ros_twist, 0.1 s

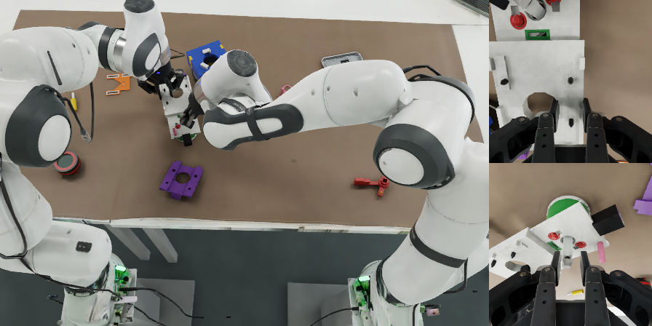R 421 178 104, 16 47 -87, -95 30 -1, 26. L 522 255 70, 0 -1 -100, -27 96 -1, 30. Camera -181 9 1031, 44 0 -90, 3 -100 2

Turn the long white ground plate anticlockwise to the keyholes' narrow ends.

right_twist: {linear: {x: 0.004, y: 0.012, z: -0.025}, angular: {x: 0.00, y: 0.00, z: 0.00}}
right_gripper: {position: 0.027}
left_twist: {linear: {x: 0.000, y: 0.000, z: 0.000}, angular: {x: 0.00, y: 0.00, z: 0.00}}
left_gripper: {position: 0.000}
